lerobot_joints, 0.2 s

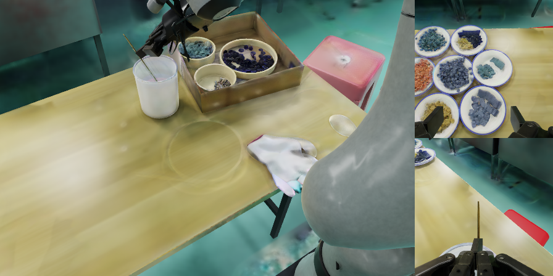R joints -27 23 25 -120 73 150 -118, 663 -258 169, 48 57 -67, 76 -65 -1, 1. L joints 4 -65 6 -162 1 125 8, 348 361 404, 48 -1 -87, -1 -100 1, 88. Camera -43 -1 702, 54 -35 -76, -54 -84 1
{"right_j1.pos": -26.7, "right_j2.pos": 22.6, "right_j3.pos": 24.6, "right_j4.pos": -120.2, "right_j5.pos": 72.7, "right_j6.pos": 149.8, "right_j7.pos": -118.2, "right_grip.pos": 2, "left_j1.pos": 3.8, "left_j2.pos": -64.9, "left_j3.pos": 6.1, "left_j4.pos": -162.2, "left_j5.pos": 1.5, "left_j6.pos": 125.2, "left_j7.pos": 7.8, "left_grip.pos": 100}

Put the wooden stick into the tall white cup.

{"right_j1.pos": -26.5, "right_j2.pos": 23.1, "right_j3.pos": 24.0, "right_j4.pos": -121.5, "right_j5.pos": 73.9, "right_j6.pos": 151.2, "right_j7.pos": -121.0, "right_grip.pos": 0, "left_j1.pos": 3.8, "left_j2.pos": -64.9, "left_j3.pos": 6.1, "left_j4.pos": -162.2, "left_j5.pos": 1.5, "left_j6.pos": 125.2, "left_j7.pos": 7.8, "left_grip.pos": 100}
